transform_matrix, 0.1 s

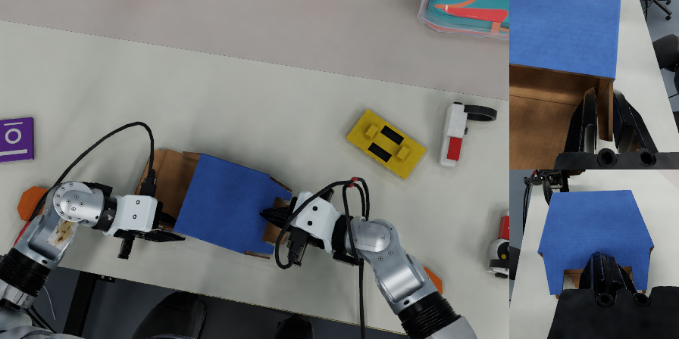R 256 -6 76, 5 88 -47, 100 -7 -2, 0. L 199 119 32, 9 -83 -54, -99 -12 2, 11. Camera 115 -26 899, 24 7 -97, 28 -96 0
right matrix: 0.051 0.997 0.054 0.256 0.464 -0.072 0.883 -0.006 0.884 -0.020 -0.466 0.076; gripper: 0.000
left matrix: 0.087 -0.992 0.090 0.199 -0.537 -0.123 -0.835 0.119 0.839 0.025 -0.543 0.032; gripper: 0.011

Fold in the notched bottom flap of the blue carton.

right matrix: 0.053 0.997 0.051 0.255 0.477 -0.070 0.876 -0.007 0.878 -0.022 -0.479 0.071
left gripper: 0.020
